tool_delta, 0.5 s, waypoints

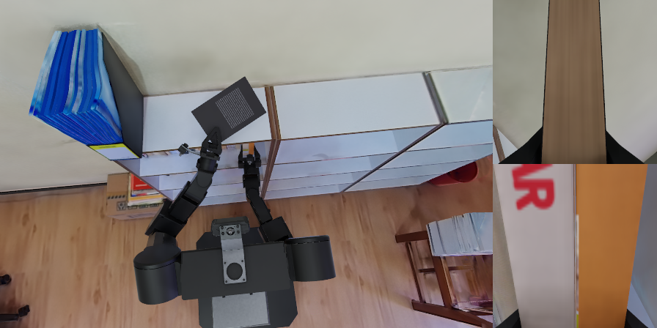R -2 1147 460, -8 1 100, 100 1 8, 51. L -107 818 389, 27 -46 85, 15 -85 -50, 27. Camera 1212, -1 95 31, 100 1 0

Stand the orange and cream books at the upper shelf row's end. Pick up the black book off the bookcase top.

R489496504501501499458 L487492502500501476473
